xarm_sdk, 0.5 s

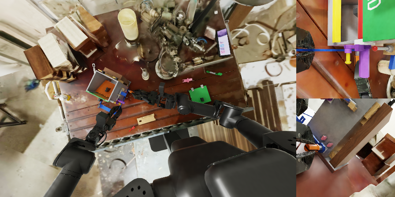R 356 231 31, 48 85 -19, 53 -47 -71, 15. L 279 349 36, 46 -39 -80, -65 -76 0, 5. Camera 288 136 700, 1 1 -100, -25 -97 -1
right.set_servo_cartesian([355.7, 231.0, 31.3, -105.4, -42.9, -19.0])
right.set_gripper_position(134)
left.set_servo_cartesian([279.1, 348.9, 35.6, 179.9, -37.2, -40.5])
left.set_gripper_position(45)

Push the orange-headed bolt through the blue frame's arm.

right.set_servo_cartesian([362.0, 238.2, 31.4, -105.4, -43.0, -19.0])
right.set_gripper_position(0)
left.set_servo_cartesian([279.4, 349.0, 35.8, 180.0, -37.3, -40.6])
left.set_gripper_position(0)
